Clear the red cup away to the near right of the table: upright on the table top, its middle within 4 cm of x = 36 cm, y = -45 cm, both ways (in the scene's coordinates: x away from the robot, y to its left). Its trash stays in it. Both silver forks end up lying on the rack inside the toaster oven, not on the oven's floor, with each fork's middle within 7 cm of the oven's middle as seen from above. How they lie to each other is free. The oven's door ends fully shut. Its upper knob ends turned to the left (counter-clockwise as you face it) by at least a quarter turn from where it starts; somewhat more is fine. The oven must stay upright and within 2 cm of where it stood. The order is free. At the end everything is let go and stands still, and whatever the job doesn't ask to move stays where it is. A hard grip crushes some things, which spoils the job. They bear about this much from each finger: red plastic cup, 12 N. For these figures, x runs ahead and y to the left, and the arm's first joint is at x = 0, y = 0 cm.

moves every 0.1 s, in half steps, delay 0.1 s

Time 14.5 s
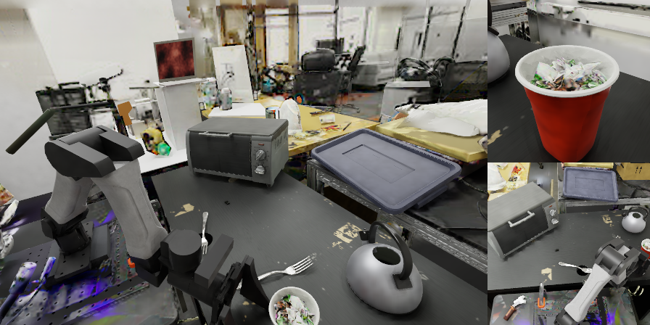C525 R498615315589524461459501409075

R430414569502484511495
R435424588502476515495
R441442621501462521495
R446460644501452525495
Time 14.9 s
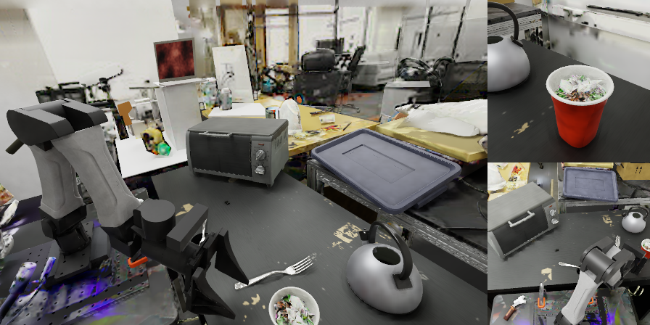C525 R487599326591527469468499405068

R446472656502448529495
R444476655502448529495
R440478653500448531495
R435482649500448531495
